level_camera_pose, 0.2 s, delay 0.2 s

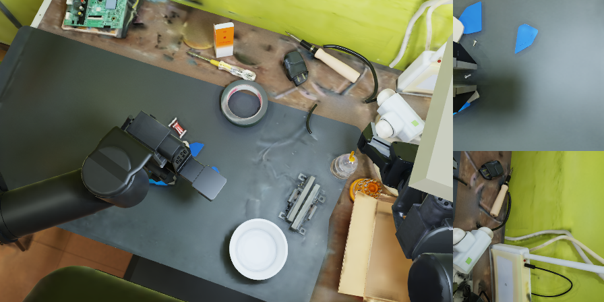R 293 649 216, 17 59 79, 98 1 -21, 107. L -113 854 196, 0 100 -1, -58 -1 -81, 18. Camera 873, 0 96 27, 100 0 0
R573662304517559579598501479107 L472714299500600499442499419018

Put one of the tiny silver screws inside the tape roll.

L472715299500600499442499419018
